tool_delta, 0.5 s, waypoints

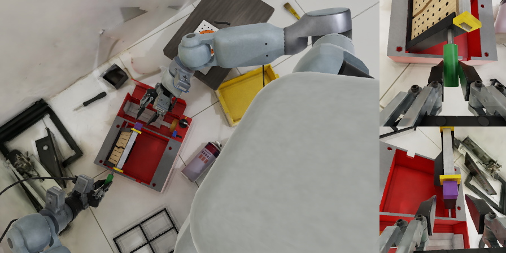R -156 989 225, -59 59 -55, -81 -49 33, 41. L -269 1018 23, 40 80 44, 89 -24 -38, 18. Camera 1200, 0 98 20, 100 0 0

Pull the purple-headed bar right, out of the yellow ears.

R502500523499498500459 L502494497502500500482
